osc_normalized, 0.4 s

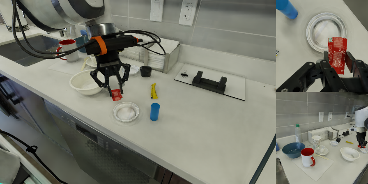R 372 -151 70, -17 -31 -94, -79 61 -6, 32. Camera 76 -417 383, 67 39 -63, 51 -86 1

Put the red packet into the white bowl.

[0.125, 0.571, 0.001, 0.004, 0.004, -0.166, 1.00]
